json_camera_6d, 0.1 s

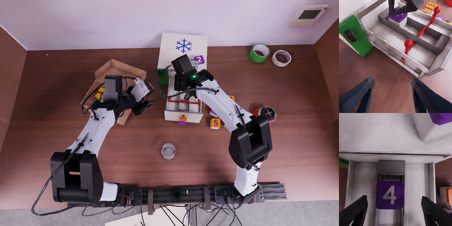R 80 -132 858, 4 -17 98, 100 8 -2, 69. L -84 -61 820, 66 -17 73, 54 79 -31, 48. Camera 894, 0 -36 -93
{"right": {"position": [0.080, -0.132, 0.858], "rotation": [0.070, -0.982, -0.176, 0.997, 0.075, -0.022], "gripper": 0.069}, "left": {"position": [-0.084, -0.061, 0.820], "rotation": [0.520, -0.594, -0.614, 0.538, 0.786, -0.306], "gripper": 0.048}}

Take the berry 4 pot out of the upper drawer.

{"right": {"position": [0.072, -0.132, 0.865], "rotation": [0.081, -0.978, -0.192, 0.995, 0.090, -0.036], "gripper": 0.070}, "left": {"position": [-0.084, -0.061, 0.820], "rotation": [0.520, -0.594, -0.614, 0.537, 0.786, -0.306], "gripper": 0.048}}
